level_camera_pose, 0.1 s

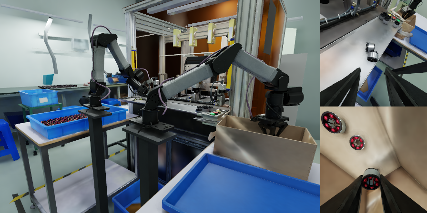R 476 281 681, 7 100 0, 94 -6 32, 34. L -61 174 1126, 78 57 -24, -12 -25 -96, 49. Camera 376, 0 21 98, 100 0 0
R619570420507600500594494532034 L485543531578557476488475404049

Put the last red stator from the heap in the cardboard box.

R616579420499600500594501533000 L491542530582551473479481404049
